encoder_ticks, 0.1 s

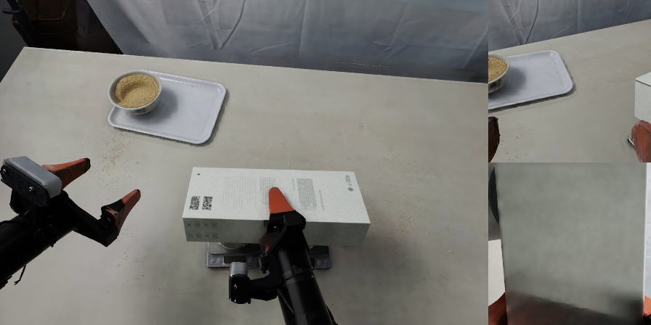R joints 75 103 -31 64 -64 -106, 261 -18 142, 92 30 -25, 25 2 97, 62. L joints 22 59 -13 82 -45 -54, 267 248 184, 84 -38 -38, -42 -91 -2, 94. Camera 61 7 642, 50 6 -86, 12 -99 0
2897,3217,1696,2777,1323,837,62,2295,2723,1903,2977,1539,1430,94

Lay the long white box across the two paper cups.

2900,3237,1710,2755,1301,863,45,2295,2723,1903,2977,1539,1430,94
